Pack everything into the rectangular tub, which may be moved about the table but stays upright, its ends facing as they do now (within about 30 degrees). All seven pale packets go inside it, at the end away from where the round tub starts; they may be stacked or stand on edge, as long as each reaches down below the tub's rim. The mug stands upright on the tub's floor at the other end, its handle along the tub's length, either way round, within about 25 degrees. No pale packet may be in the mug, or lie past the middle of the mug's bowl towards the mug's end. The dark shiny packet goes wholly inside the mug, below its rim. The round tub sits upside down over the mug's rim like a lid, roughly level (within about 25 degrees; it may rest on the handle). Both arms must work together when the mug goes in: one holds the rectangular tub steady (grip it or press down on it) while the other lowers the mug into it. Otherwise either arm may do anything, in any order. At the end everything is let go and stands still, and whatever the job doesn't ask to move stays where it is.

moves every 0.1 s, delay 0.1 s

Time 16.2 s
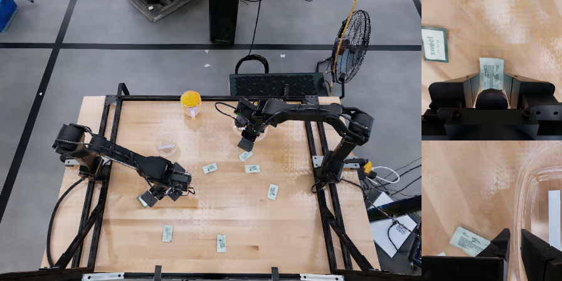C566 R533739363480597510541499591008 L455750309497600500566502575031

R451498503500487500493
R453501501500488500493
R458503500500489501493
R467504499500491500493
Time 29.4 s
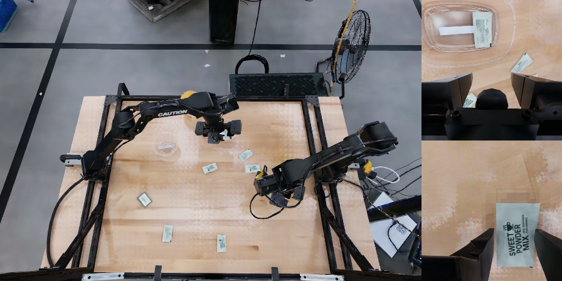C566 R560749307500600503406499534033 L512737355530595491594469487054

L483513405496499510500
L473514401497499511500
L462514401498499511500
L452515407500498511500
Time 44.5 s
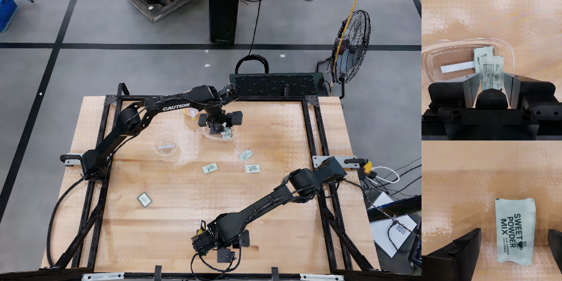C566 R508753259499599485400499500055 L516743372537593495592463485031

R500505500 L503511500
R500506500 L503512500
R500504500500500500472 L502507500500500501514
R500502500500500499472 L500504500500500501507
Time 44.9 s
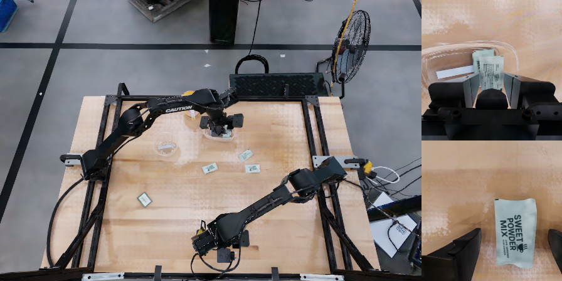C566 R508754259499599485400499500051 L518747372536593495592463485033

R500502500500500499482
R499501500500500500495
R500501501500500500495
R500501500500500500495
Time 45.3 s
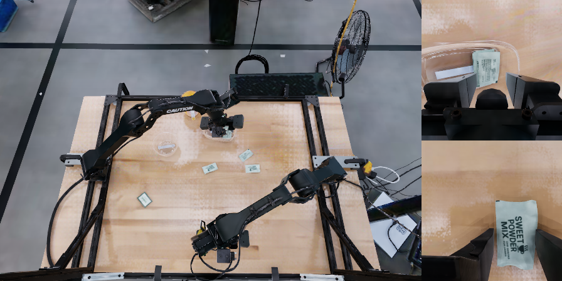C566 R508755259499599485400499500033 L518748372536593495592464485039

R500502500501500500505
L498495500
L496491500
L496488501
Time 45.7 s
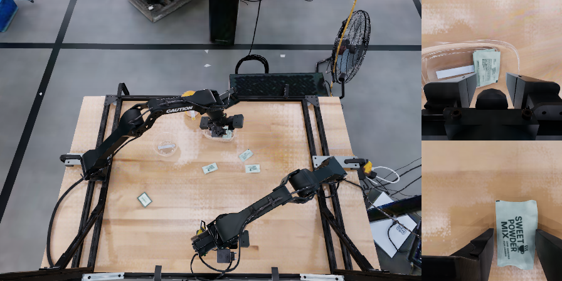C566 R508755259499599485400499500033 L517746372536593495592464485039

L497490500
L498491501
L499494500
L499495500
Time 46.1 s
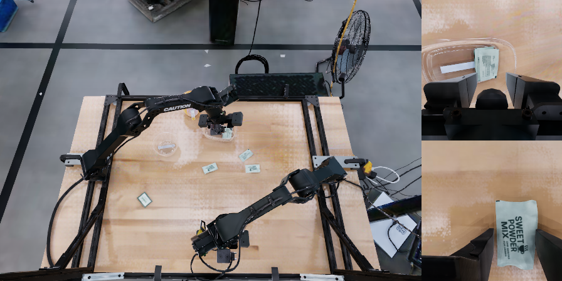C566 R508755259499599485400499500033 L516743372536593495592464485039

L498494501
L498496500
R501494501 L498494501
R501488501 L498492500
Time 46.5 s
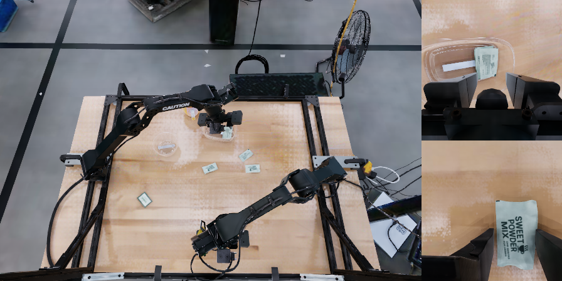C566 R508755259499599485400499500033 L515741372536593495592464486039

R500484500 L498490500
R499482499 L497490500
R499488499 L498494500
R500495499 L499498500
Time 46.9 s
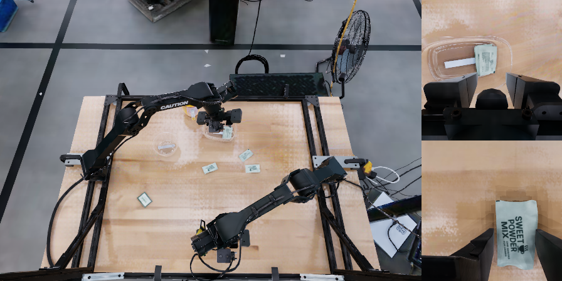C566 R508750260499599486400499501033 L515737372536593495592464485039

R500497499
R500497499
R500497499
R499497500
R500498499
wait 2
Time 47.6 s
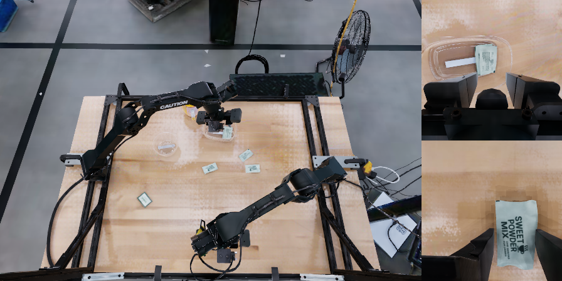C566 R508749260499599486400499500033 L514737372536593495592464485039

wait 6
L499500503499498500500
L495496509497493500500
L489492518494487500500
L481489526490480500500
L476486531487474499500
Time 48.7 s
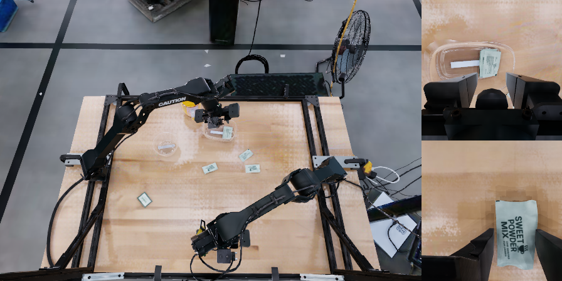C566 R508749259499599486400499500033 L511735377536593495593464499039

L472484535485469499500
L467483537483466499500
L464481537483465498500
L462481536482464498500
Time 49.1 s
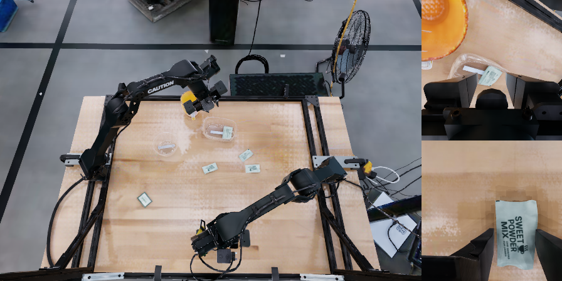C566 R508749259499599486400499500033 L500729391539592493583468546039

L461482534482464498500
L461482530482466498500
L463483526483469497500
L467486521485472498500
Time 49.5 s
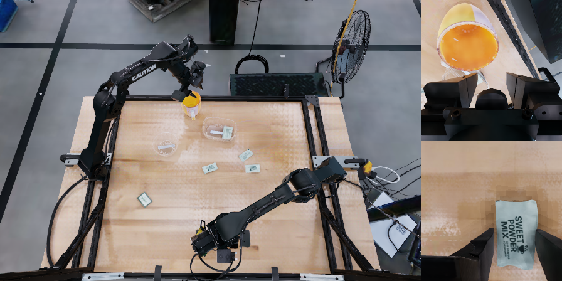C566 R508749259499599486400499500033 L485721404545589493548483586039

L473488517488477498500
L479491512491483498500
L488495507494490499500
L495498503498496500500
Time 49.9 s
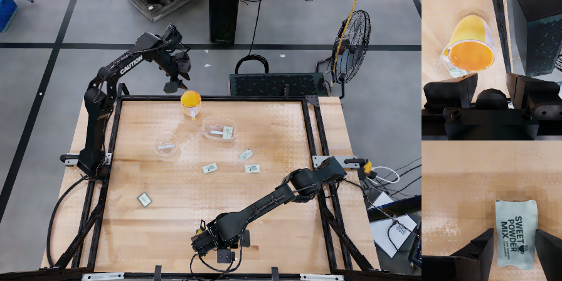C566 R508749259499599486400499500033 L475717411548587493520496598039

hold
hold
hold
hold
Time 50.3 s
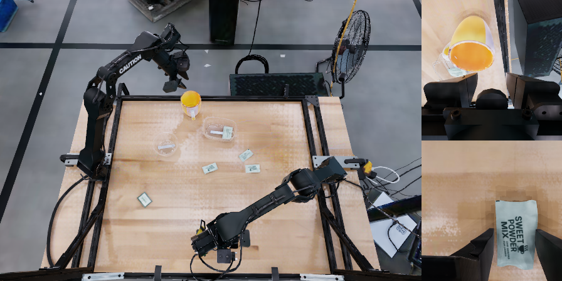C566 R508749259499599486400499500033 L475716411548587493518497598039

R497499506
R491498520
R484496541500502500500
R479493561501503500500
R479492578502503500500
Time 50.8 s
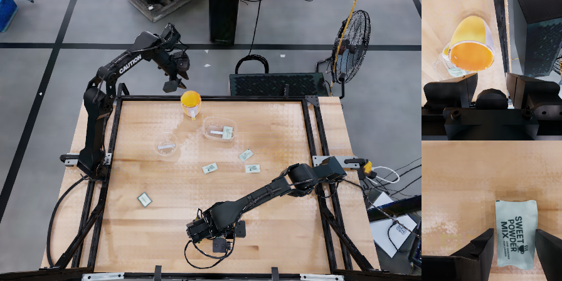C566 R503748270499599486400499502033 L475716411548587493518497598039

R482490592502503500500
R488489602501504500500
R497489608501504499500
R508489609501504499500
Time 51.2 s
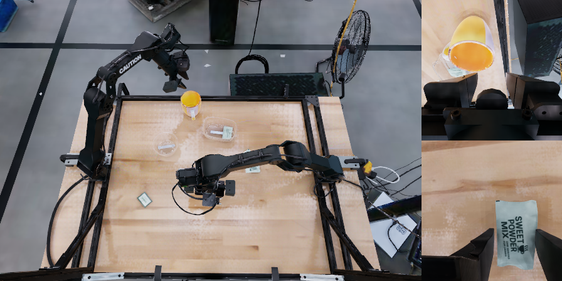C566 R497744308498599487400499508033 L475716411548587493518497598039

R518488606501504499500
R525488598500504499500
R531490587500503499500
R533491573500503500500
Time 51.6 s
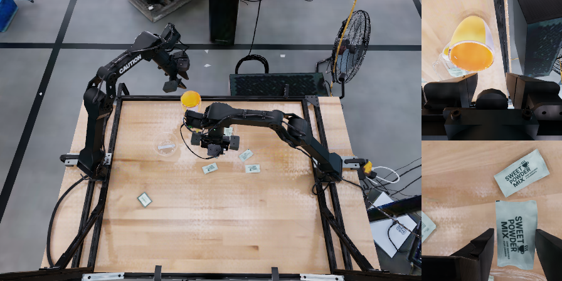C566 R504739350498599487401500513033 L475716411548587493518497598039

R532493558
R525494541499501500500
R516497524
R507499509
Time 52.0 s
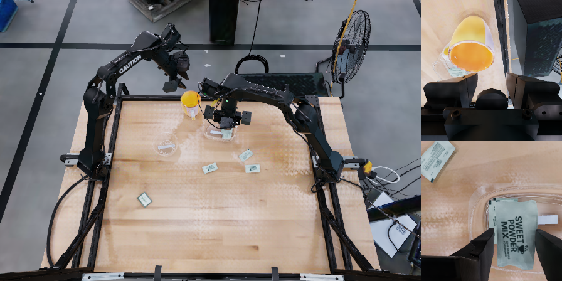C566 R515736371498599486401500516033 L475716411548587493518497598039

hold
hold
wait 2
L502505500
L504511500
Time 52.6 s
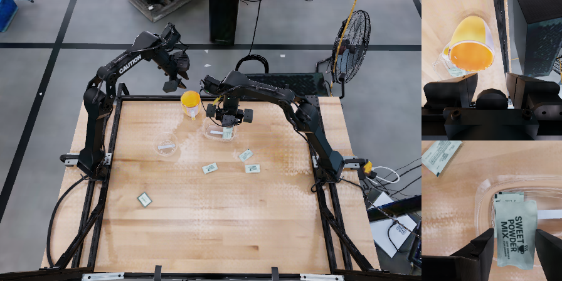C566 R516736372498599486401500516033 L475716411549587493518497598039

L505515500
L505514499
R500505500 L505514500
R500510500 L505514500
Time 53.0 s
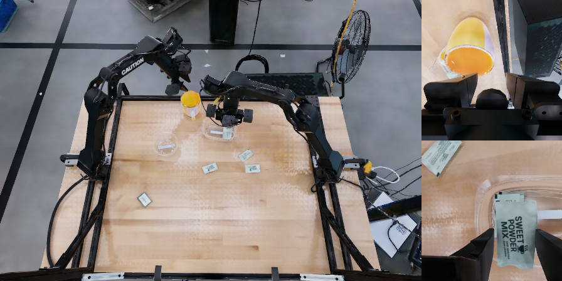C566 R516736372498599485401500516033 L476721411549587494519497598039

R499513500 L505515500
R499513500 L505514499
R500512500 L505514499
R501513501 L505514499
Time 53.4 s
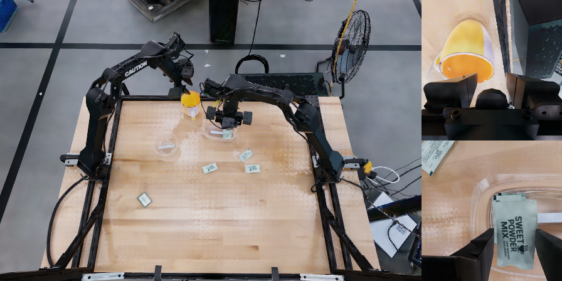C566 R516741372498599486401500516033 L478727411549587494519497598039

R502513501 L505515500
R501511500 L504513500
R501510500 L504512499
R501509500 L504511499
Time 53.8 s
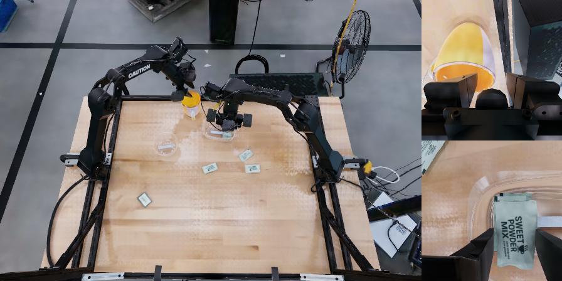C566 R517745372498599486401500516033 L480732410549587494519497598039

R501506500500501500514 L503508499499500499461
R501502500500501500507 L501503500499500499461
L500501500500500500474
L500501500500500500492
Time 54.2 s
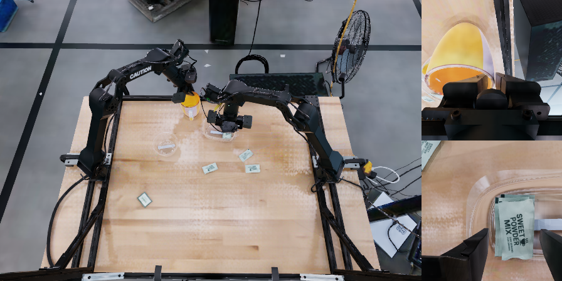C566 R517747372498599485401500516041 L481734410549587493519497598008

L500501500500500500493
L500501499500500500493
L500502499
R499495500
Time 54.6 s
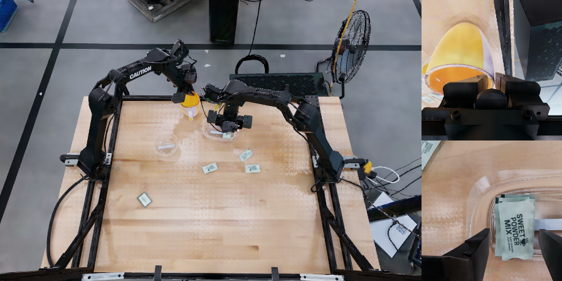C566 R517747372498599485401500516040 L481734410549587494519496598007

R499490501
R499490500
R499491500
R499492500
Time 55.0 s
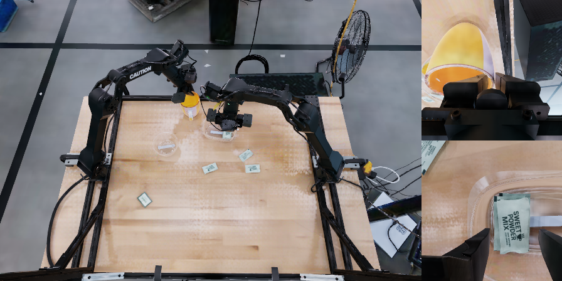C566 R517744372498599486401500516040 L481734410549587494519496598007

R499492500
R500495500
R500492500500500500540 L500494500
R500488500500500500540 L499488500
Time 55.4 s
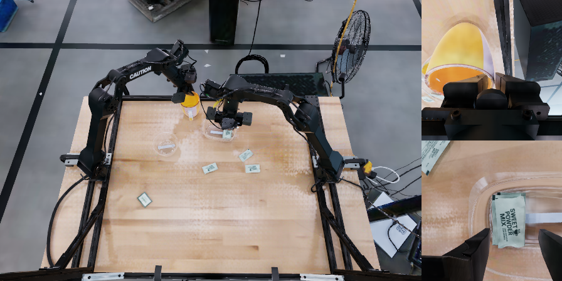C566 R516741372497599486401500517046 L481734410549587494519497598007

R500487499500500499528 L500484500
R500486499500500500508 L500482500
R500492500 L500487500
R501497500 L500494500
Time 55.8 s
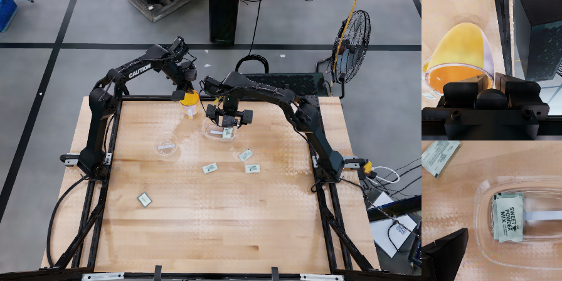C566 R516736372498599486401500517079 L480730410548587493519498598007

L501498500
L501497501
L501496501
L501496501
L500498500
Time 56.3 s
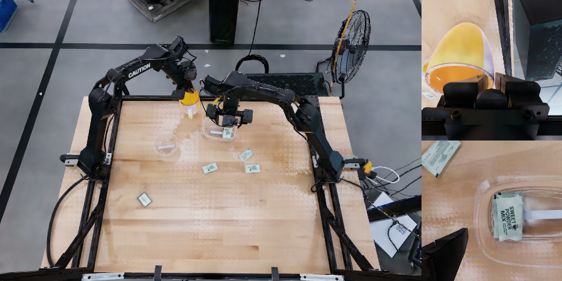C566 R516736372498599486401500517079 L480729410549587493519497598007

hold
hold
hold
hold
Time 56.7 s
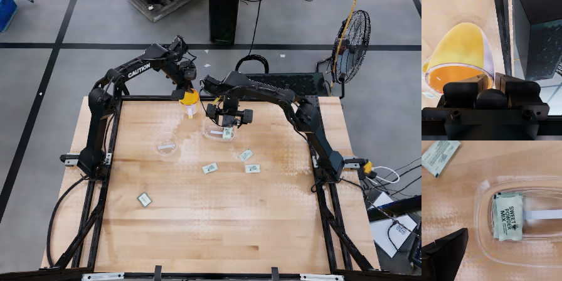C566 R516736372498599486401500517079 L480729410549587493519497598007

R500501501
R499500502500503501500
R498501503500507503500
R498501504501511505500
R497501505501514506500
R497501505500516507500
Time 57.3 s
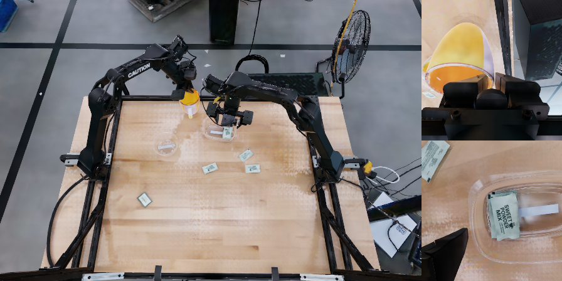C566 R515736373492599487404495527079 L480729410549587493519497598007

R497501506499518509500
R498500506499521510500
R499499506498523511500
R501499505497523512500
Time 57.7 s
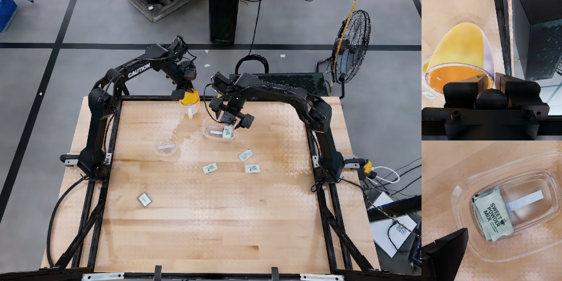C566 R514736376477597491416485552079 L480729410549587493519497598007

R503498505496524514500
R505499504495524515500
R506498502494524515500
R508496502493523515500
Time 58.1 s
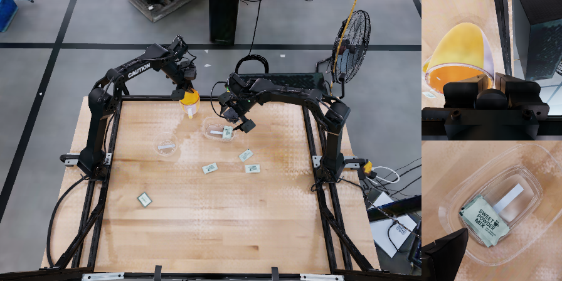C566 R516735377457590497442474577079 L480729410549587493519497598007

R510496500492522516500
R512496498491521516500
R514496496490520516500
R514495494490518516500
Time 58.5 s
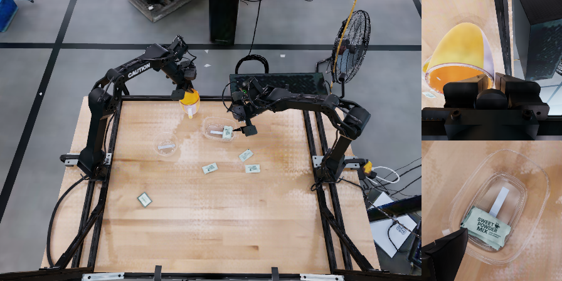C566 R520733377439579505474475593079 L480729410549587493519497598007

R515495493490516516500
R516495493490514515500
R516496492490513514500
R515496491491511512500
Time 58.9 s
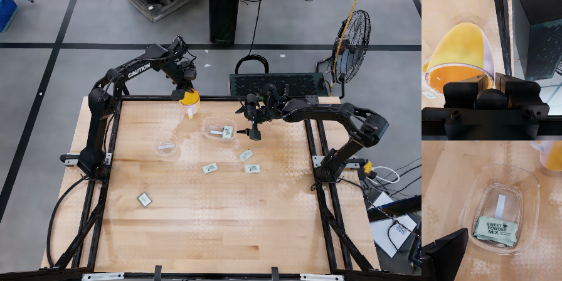C566 R526731375425565510501485599079 L480729410549587493519497598007

R513497491492509511500
R512498492494507509500
R510498494495505508500
R507498495496504506500
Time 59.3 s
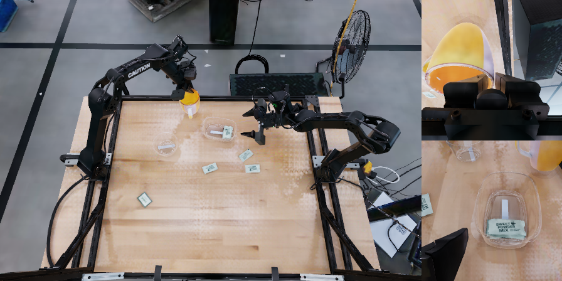C566 R531730371418555514514496599079 L480729410549587493519497598007

R505499497497502503500
R502499499
hold
hold
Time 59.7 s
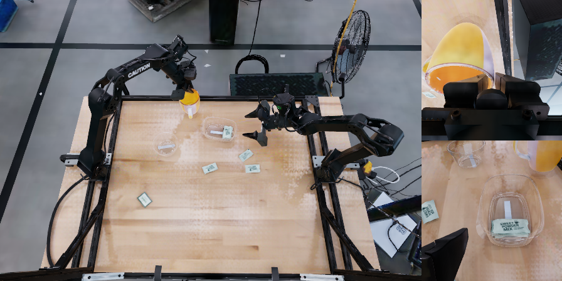C566 R533729370416552514517501599079 L480729410549587493519497598007

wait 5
R498506500
R496512501
R496514501
R496513500
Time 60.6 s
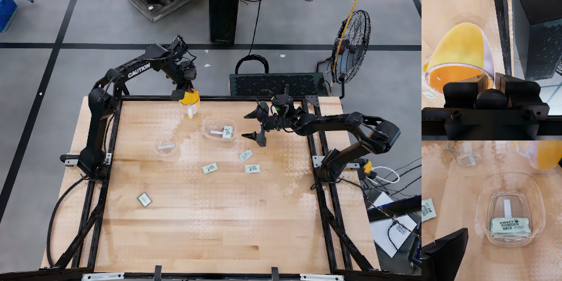C566 R532732370416552514517500599079 L480729410549587493519497598007

R496513500
R496514501
R496514501
R496513501
